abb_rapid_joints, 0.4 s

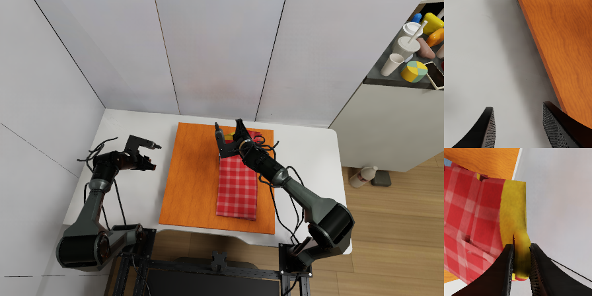R joints 45 90 -76 -35 41 -46, 365 -44 299, 69 22 -69, 64 27 72, 12. L joints 8 64 -45 -15 47 31, 272 312 214, 46 -12 -88, -24 -97 0, 40. Camera -104 -17 1090, 47 3 -88, 10 -99 2
T_ROB_R: MoveAbsJ [45.2,90.4,-76.1,-34.6,40.6,-46.0], vmax, fine, tool0;
T_ROB_R: g_MoveTo 11.6;
T_ROB_L: MoveAbsJ [8.4,64.5,-44.7,-15.3,47.4,30.9], vmax, fine, tool0;
T_ROB_L: g_MoveTo 39.8;

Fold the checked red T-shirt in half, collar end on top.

T_ROB_R: MoveAbsJ [72.4,79.5,-61.2,-56.2,60.2,-6.5], vmax, fine, tool0;
T_ROB_R: g_MoveTo 0.0;
T_ROB_L: g_MoveTo 40.5;
